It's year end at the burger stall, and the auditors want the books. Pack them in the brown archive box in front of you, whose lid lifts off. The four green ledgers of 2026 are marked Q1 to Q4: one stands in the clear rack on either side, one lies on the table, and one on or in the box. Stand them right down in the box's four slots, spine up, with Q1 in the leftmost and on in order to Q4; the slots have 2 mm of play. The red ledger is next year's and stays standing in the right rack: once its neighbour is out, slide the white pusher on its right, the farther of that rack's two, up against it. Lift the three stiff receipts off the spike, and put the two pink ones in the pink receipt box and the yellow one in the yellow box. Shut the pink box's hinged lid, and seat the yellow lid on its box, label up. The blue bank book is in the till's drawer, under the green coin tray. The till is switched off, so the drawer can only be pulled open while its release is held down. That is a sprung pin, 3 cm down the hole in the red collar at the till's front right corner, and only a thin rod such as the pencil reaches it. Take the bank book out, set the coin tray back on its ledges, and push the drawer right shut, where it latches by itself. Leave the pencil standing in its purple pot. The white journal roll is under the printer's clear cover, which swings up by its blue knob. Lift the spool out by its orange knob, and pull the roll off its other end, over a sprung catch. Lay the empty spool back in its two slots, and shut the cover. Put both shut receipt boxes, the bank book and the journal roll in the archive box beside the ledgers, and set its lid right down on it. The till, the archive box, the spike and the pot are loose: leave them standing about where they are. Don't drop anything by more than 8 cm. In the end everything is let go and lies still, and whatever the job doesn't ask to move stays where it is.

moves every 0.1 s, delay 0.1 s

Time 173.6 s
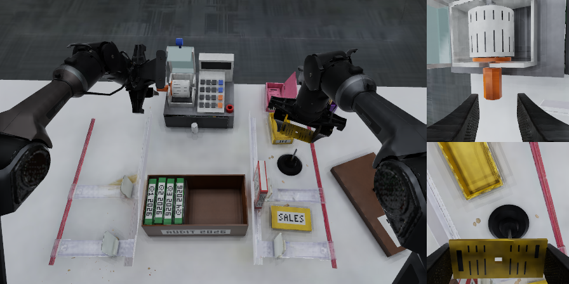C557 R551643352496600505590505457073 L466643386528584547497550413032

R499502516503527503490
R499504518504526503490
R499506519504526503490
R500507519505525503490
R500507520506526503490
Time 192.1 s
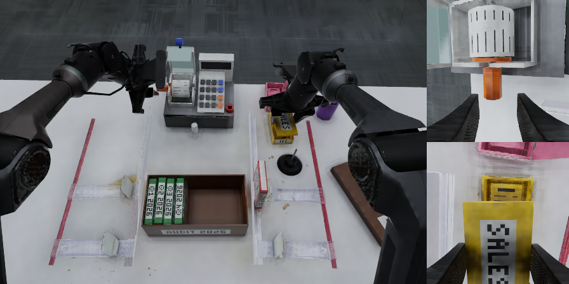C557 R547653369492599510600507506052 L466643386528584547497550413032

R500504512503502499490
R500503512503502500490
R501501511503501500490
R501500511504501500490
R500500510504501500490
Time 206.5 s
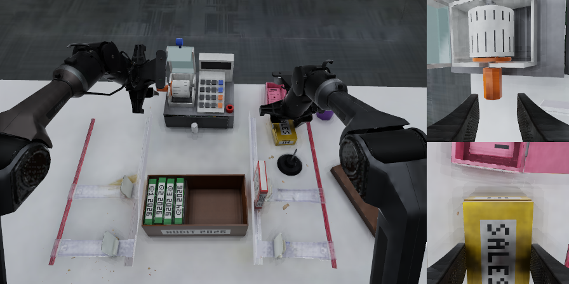C557 R549662371497599512600502507052 L466643386528584547497550413032

R502504498
R502504498
R502504498
R502504498
R501503499
R501502499
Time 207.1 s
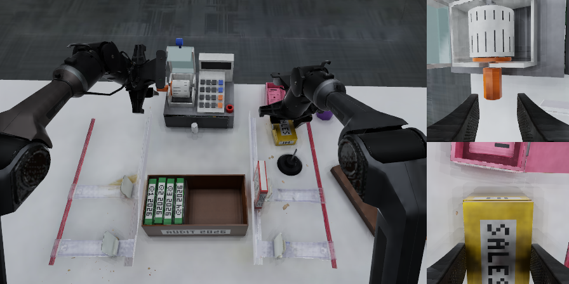C557 R550663371498599512600501507052 L466643386528584547497550413032

R500502499
R500502499
R501502499
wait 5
R500501499499500500520
R500501499499500500520
R499500500500500500514
R499495502
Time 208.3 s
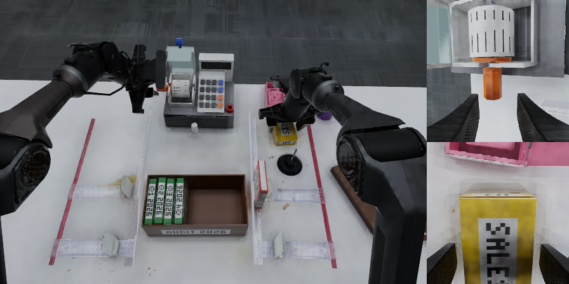C557 R550665370499600509600501507071 L466643386528584547497550413032

R499493503
R500494503
R500494503
R499497504
R498502504
R498505504
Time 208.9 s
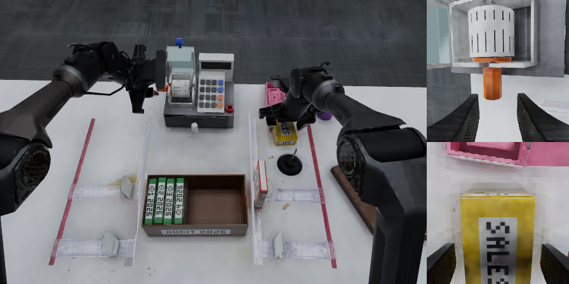C557 R550664371498599510600501507071 L466643386528584547497550413032

R499507503
R500509502
R500508502
R500507501
R500506500
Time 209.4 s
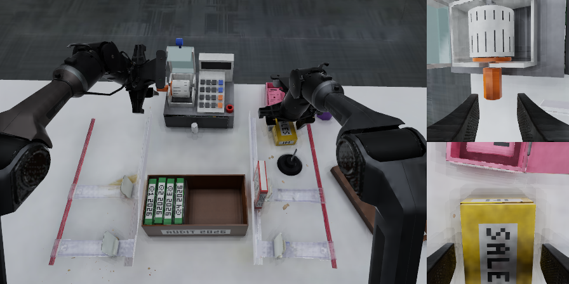C557 R550665372498599512600501506071 L466643386528584547497550413032

R500505500
R500505500
R500505500
R500503500499499500472
R500501500500499500472
R500500501500500500484
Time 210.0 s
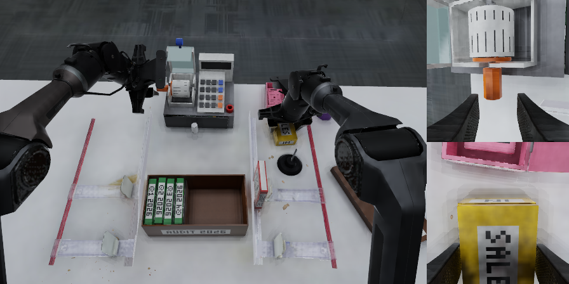C557 R550667371498599511600501506053 L466643386528584547497550413032

R500499500500500500491
R500499500500500500491
R500499500500500500491
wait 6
R500488500
R500477499
R500468499
R500461499
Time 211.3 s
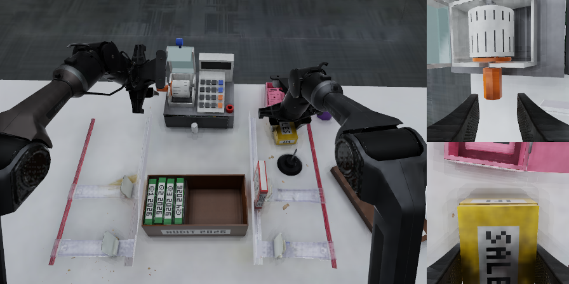C557 R550664371499600510600501506054 L466643386528584547497550413032

R497456496
R494454492
R482455478502500502490
R471456466502501503490
R468463462502501503490
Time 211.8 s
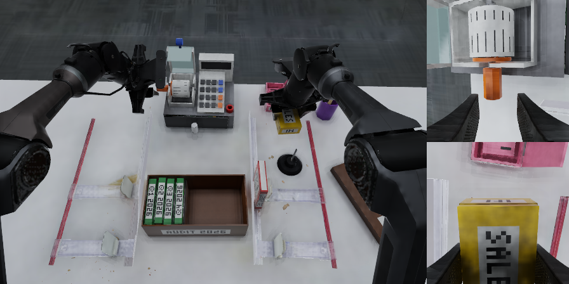C557 R547648368498599512600501506054 L466643386528584547497550413032

R469471464501501503490
R473475466501501503490
R483484477
R483483477501501503490
R480481474501501503490
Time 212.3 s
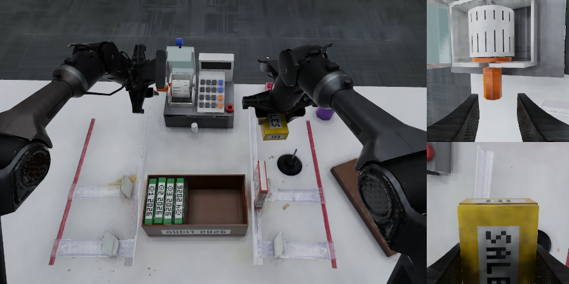C557 R536637356495599514600504506054 L466643386528584547497550413032

R477478469501502503490
R482483477
R482486475
R480488471499501502490
R477487466
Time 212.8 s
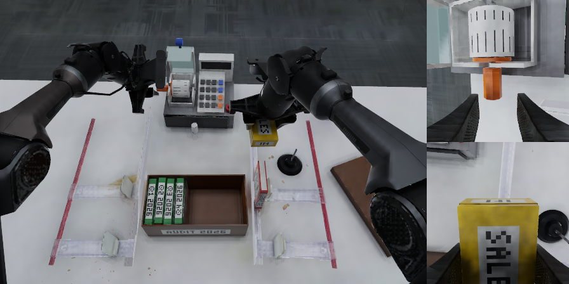C557 R527630347492598516600507505054 L466643386528584547497550413032

R473492464497501501490
R473499463496501500490
R474504462495502500490
R484503473497501500490
R484504474497501500490
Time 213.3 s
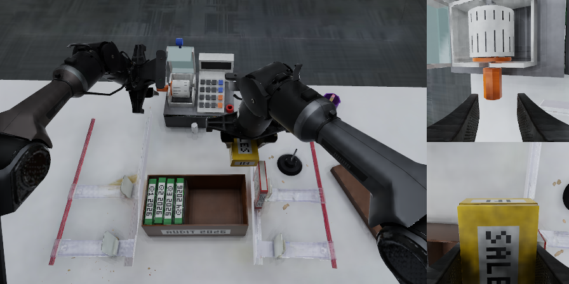C557 R516629334491599512600508503054 L466643386528584547497550413032

R482505472496501500490
R478506467496502499490
R484504474497501499490
R484506474497501499490
R483508473496501500490
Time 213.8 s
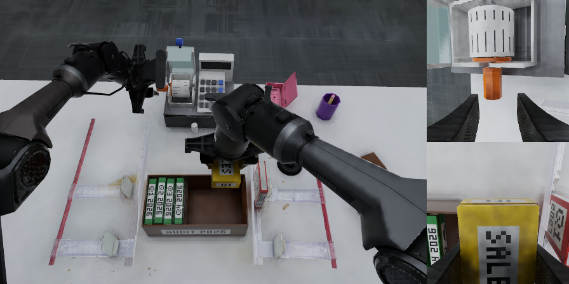C557 R507632324492599508600508502054 L466643386528584547497550413032

R482509471496502500490
R484508475496501500490
R489513484
R493516490
R496519494
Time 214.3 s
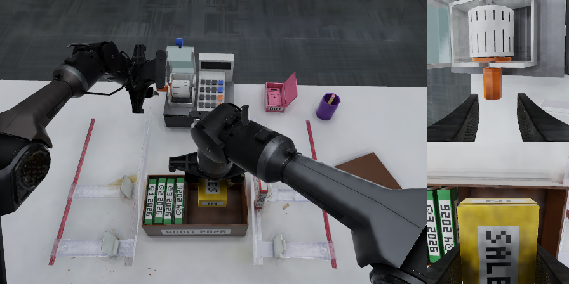C557 R501635315492600505600508502054 L466643386528584547497550413032

R496518496
R496516496
R496514497
R497513497
R497512497
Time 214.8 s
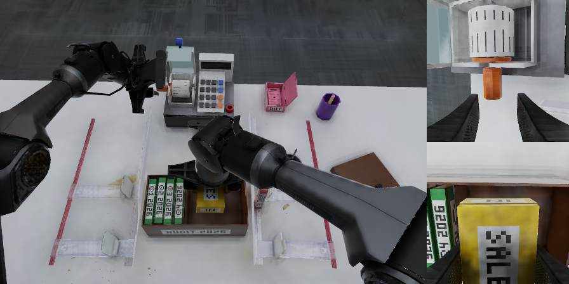C557 R500640314492600504600508501054 L466643386528584547497550413032

R498512497
R498510497
R499507498
R500505498
R500504498
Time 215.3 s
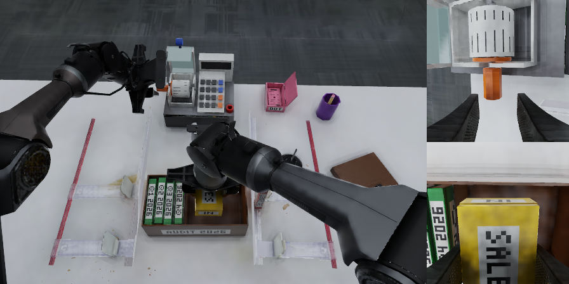C557 R499642314492600504600508501054 L466643386528584547497550413032

R500504498
R500504498
R500503499
hold
hold
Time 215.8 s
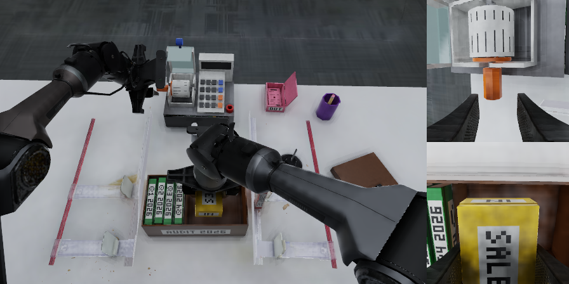C557 R499643313492600504600508501054 L466643386528584547497550413032

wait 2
R501501499502501496490
R502502498505502492490
R503502499505501493490
R504500501503501495490
R503499501501500497490
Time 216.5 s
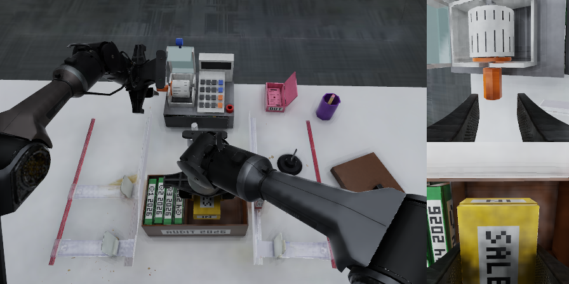C557 R498644312497600509600503500054 L466643386528584547497550413032

R504499501
R503507501
R503515501
R502522500
R501525501
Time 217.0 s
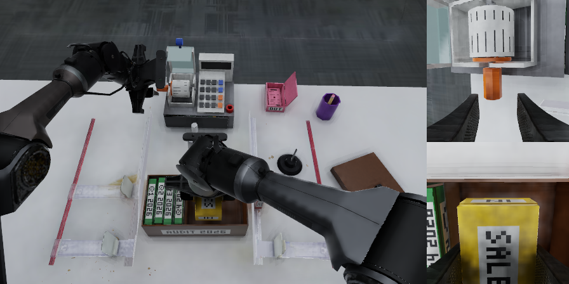C557 R500648312500600508600500499054 L466643386528584547497550413032

R500525502
R499525502
R499525502
R499525502
R499523502
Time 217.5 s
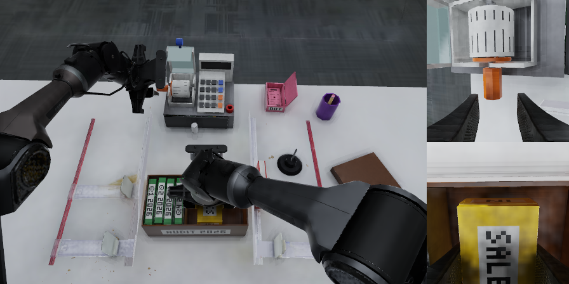C557 R500658312500600508600500499054 L466643386528584547497550413032

R499520502
R500514501
R500510501
R500505501
R500503501
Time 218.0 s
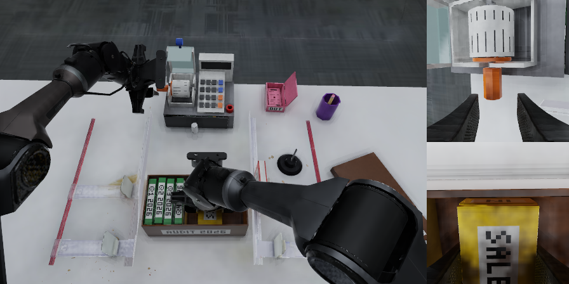C557 R500665313500600508600500499054 L466643386528584547497550413032

hold
hold
R500501500501499500514
R500500500501499500508
hold
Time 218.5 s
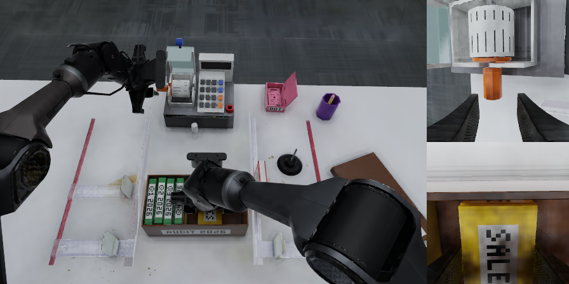C557 R500665313499600509600501499059 L466643386528584547497550413032

hold
hold
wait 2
R500484500
R500469500
R500456500
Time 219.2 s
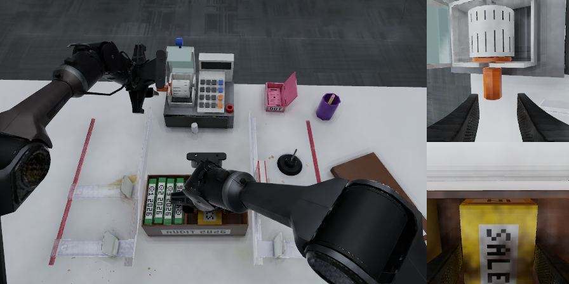C557 R500663313499600510600501500061 L466643386528584547497550413032

R501450499
R501450498
R502450497
R508452504
R514454511500501499500
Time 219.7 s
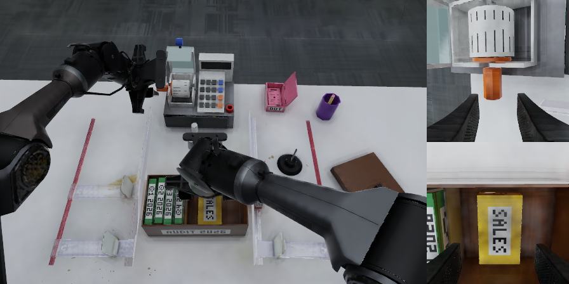C557 R499645314499599511600501500061 L466643386528584547497550413032

R522468521501501499460
R527481528503501499460
R530490533503501499460
R522494525503500500471
R521493527504500500485
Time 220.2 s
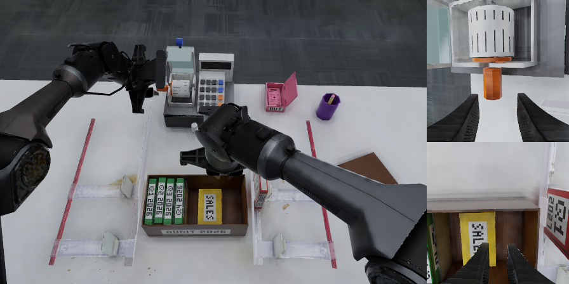C557 R508636322501599512600500498007 L466643386528584547497550413032

R521493530505500501500
R526492536506500501500
R519493528505500501500
R519493529505500500500
R522494532505500500500
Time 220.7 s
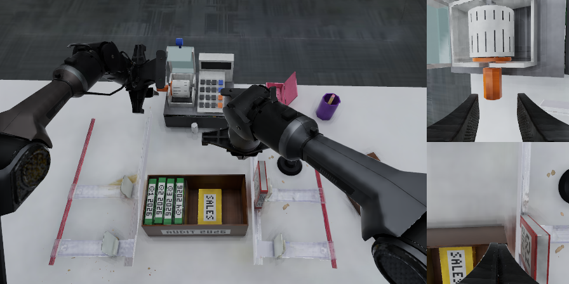C557 R518634333500599517600500497000 L466643386528584547497550413032

R526495537505500500500
R520497529504500500500
R520497529504500500500
R522496532504500500500
R527496537505500500500
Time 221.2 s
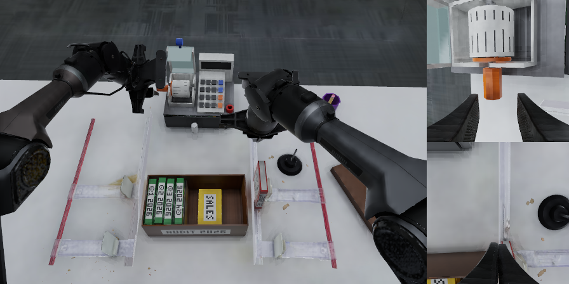C557 R527633345501597522600500496000 L466643386528584547497550413032

R520497528504500500500
R519497528504500500500
R521496531504500500500
R526496537505500500500
R520497528504500501500
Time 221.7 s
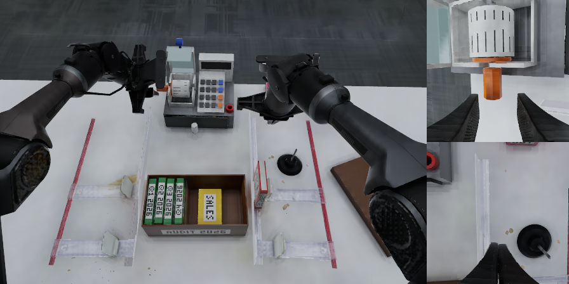C557 R537632357502596527600500495000 L466643386528584547497550413032

R519497528504500501500
R521496530504500501500
R525496536505500501500
R519497527504500501500
R520496528504500501500
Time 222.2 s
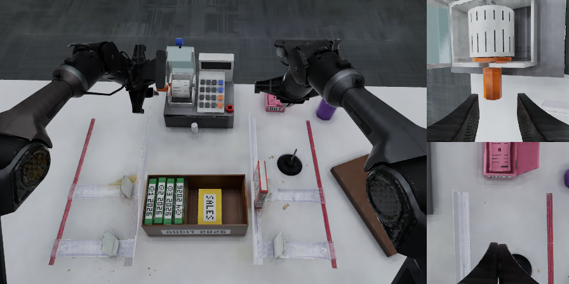C557 R545632367502595531600500494000 L466643386528584547497550413032

R521496531504501501500
R526495536505501501500
R521497526504501501500
R521498526503500500500
R522498530504500500500
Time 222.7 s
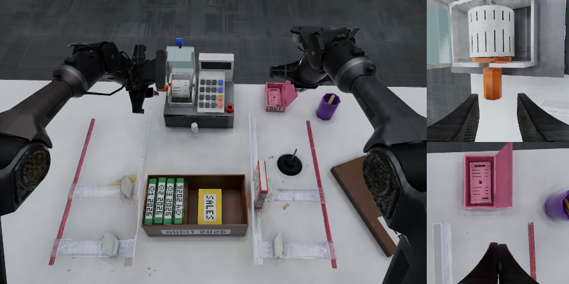C557 R554631378502593536600500493000 L466643386528584547497550413032

R526497535505500500500
R521498524
R515510522
R511521522
R510527524500500501500
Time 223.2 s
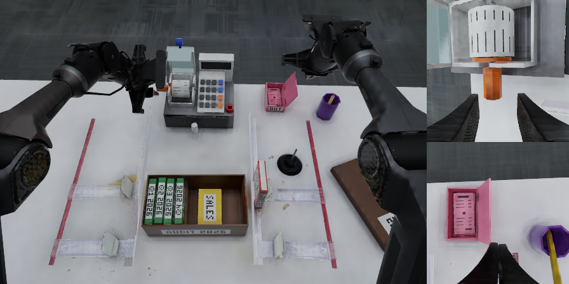C557 R561633389503591541600500493000 L466643386528584547497550413032

R509522518
R506517515
R503512514
R501511513503500501500
R501510512
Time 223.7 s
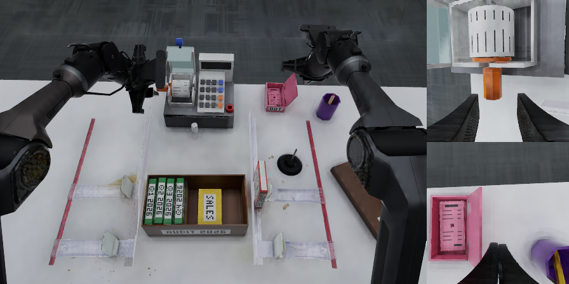C557 R563643394503592539600500493000 L466643386528584547497550413032

R502508510
R502506509
R502505509
R502504509
R502504508
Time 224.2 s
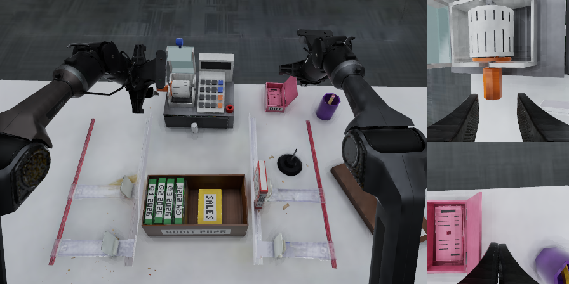C557 R563648397503592540600500493000 L466643386528584547497550413032

R503503507
R503500506
R503498505
R502496505
R502496505
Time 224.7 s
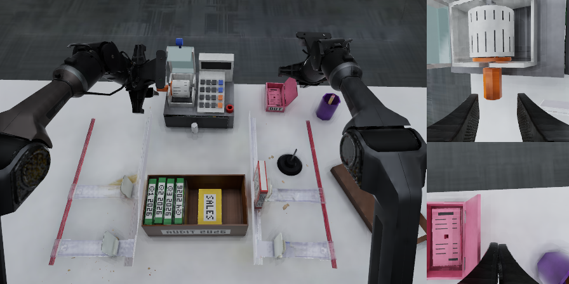C557 R563650398503592540600500493000 L466643386528584547497550413032

R502496505
R502497504
R502498503
R501499502
hold
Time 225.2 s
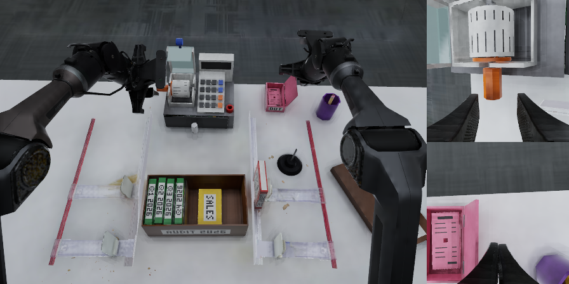C557 R564649398503591541600500492000 L466643386528584547497550413032

hold
hold
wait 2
R496510500
R491521501
R482517500
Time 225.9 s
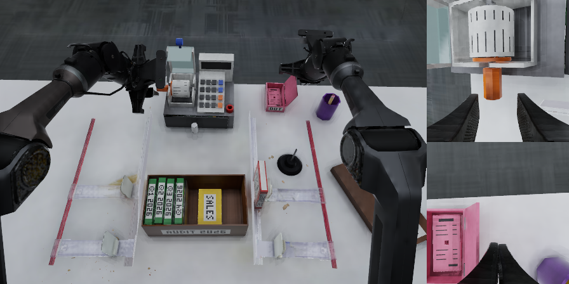C557 R564649399502591542600501493000 L466643386528584547497550413032

R476508499
R470500498
R469496499
R470502498
R471509498
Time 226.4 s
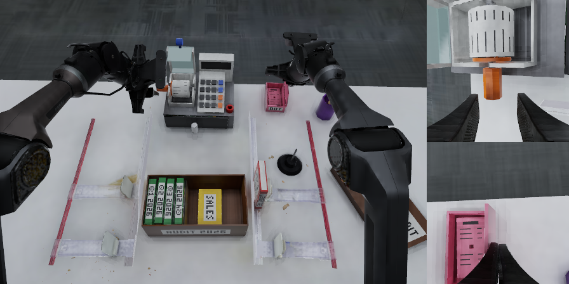C557 R553651401502590543600502493000 L466643386528584547497550413032

R475517497
R479521497
R485522497
R489520499
R493512500
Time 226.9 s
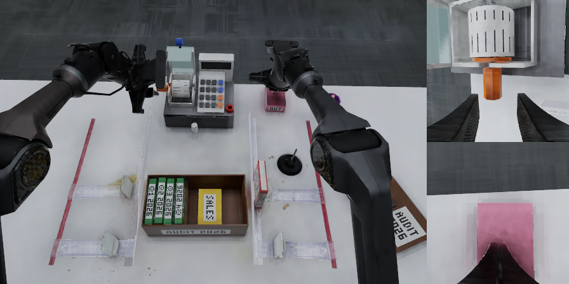C557 R545659400502591541600501493000 L466643386528584547497550413032

R497505500
R498494499
R499485499
R499478498
R500474496
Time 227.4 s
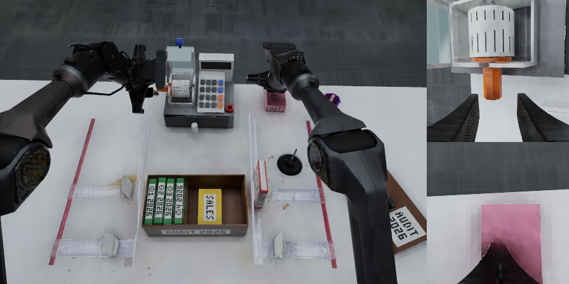C557 R544659401502591542600501492000 L466643386528584547497550413032

R502482493499500500540
R504491492499500500540
R504499491499500500540
R504504491499500500540
R505503493500500500530
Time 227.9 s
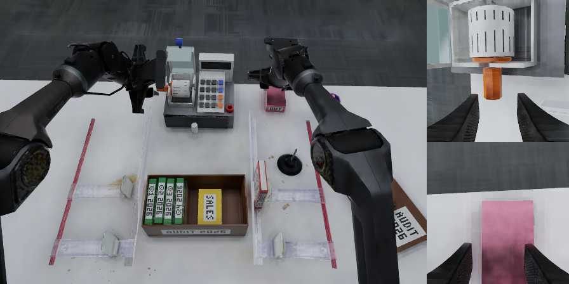C557 R545655399502591541600501492051 L466643386528584547497550413032

R506501494501500500515
R506500495
R505498496
R503497497
R502496498
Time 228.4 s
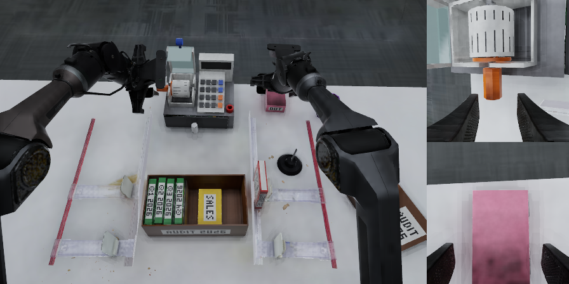C557 R547658397502591541600501492073 L466643386528584547497550413032

R501495499
R501495499
R501495499
R501496498
R501498499
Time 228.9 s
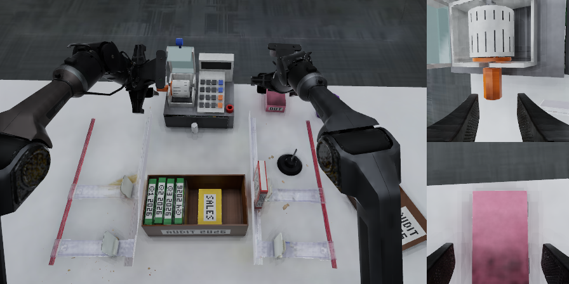C557 R547657397502591542600501492073 L466643386528584547497550413032

hold
hold
hold
R501508503 L503506505
R502514506 L505510510
R502518508 L506513512
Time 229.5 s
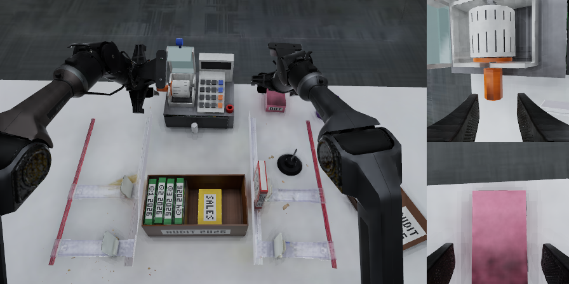C557 R547657397502591542600501492073 L467643387528584548497550414032

R501517507 L505511508
R500515507 L505510506
R500512507 L505508505
R500511507 L506508504
R500511506 L505508503
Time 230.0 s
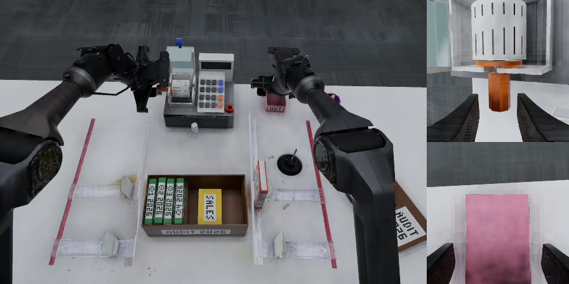C557 R547662399502591541600501492073 L467647391528583548498550414032

R500511505 L505507503
R499510505 L505507503
R499509505 L505506502
R499509505 L505505502
R499507503 L505503501
